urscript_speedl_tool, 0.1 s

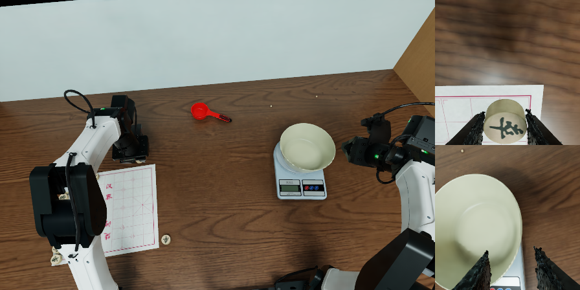R 350 635 353, -19 74 65, 96 27 -3, 32. L -271 750 382, -1 100 7, 99 0 13, 25. Camera 813, -2 87 50, 100 2 0

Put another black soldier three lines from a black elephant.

speedl(in_tool([0.000, 0.000, 0.000, 0.00, 0.00, 0.00]), a=5) # right
rq_move(166) # right
speedl(in_tool([-0.074, -0.058, -0.008, -0.01, 0.04, 0.02]), a=5) # left
rq_move(193) # left
